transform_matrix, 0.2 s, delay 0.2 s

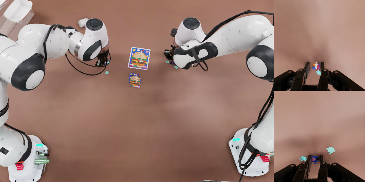R 445 -205 15, 1 7 -100, -23 -97 -7, 24. L 457 167 13, 0 0 -100, 94 -35 0, 27. Camera -187 17 1302, 34 -1 -94, -3 -100 0
right matrix: 0.973 -0.228 0.014 0.445 -0.229 -0.971 0.068 -0.205 -0.002 -0.070 -0.998 0.015; gripper: 0.024
left matrix: 0.354 0.935 0.003 0.457 0.935 -0.354 0.000 0.167 0.001 0.002 -1.000 0.013; gripper: 0.027

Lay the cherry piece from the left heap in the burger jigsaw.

right matrix: 0.974 -0.225 0.013 0.445 -0.226 -0.972 0.065 -0.205 -0.002 -0.066 -0.998 0.012
left matrix: 0.354 0.935 0.002 0.458 0.935 -0.354 0.000 0.167 0.000 0.001 -1.000 0.012; gripper: 0.026
